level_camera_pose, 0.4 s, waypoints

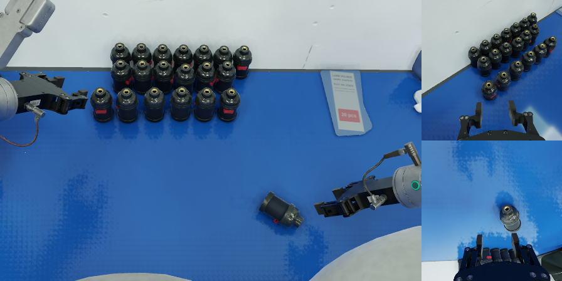R 266 628 321, -40 87 27, -76 -16 -63, 43. L -166 557 456, 40 62 68, 86 0 -50, 40. Camera 718, 9 83 56, 99 -11 0
R566657330460587527424484437043 L458639364540562568586500450040

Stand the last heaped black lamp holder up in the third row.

R563662325464590523446500416043 L458639364540562568586500450041
